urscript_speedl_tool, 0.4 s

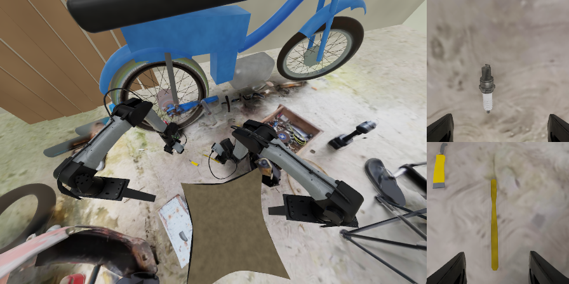R -11 822 352, -54 79 30, 50 1 87, 50. L -335 855 423, -2 100 -6, -43 -6 -90, 73. Camera 937, -4 87 49, 100 5 0

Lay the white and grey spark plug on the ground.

speedl(in_tool([0.002, 0.003, -0.001, -0.01, 0.00, 0.00]), a=5) # right
rq_move(125) # right
speedl(in_tool([0.000, -0.001, -0.001, 0.01, -0.02, 0.00]), a=5) # left
rq_move(61) # left
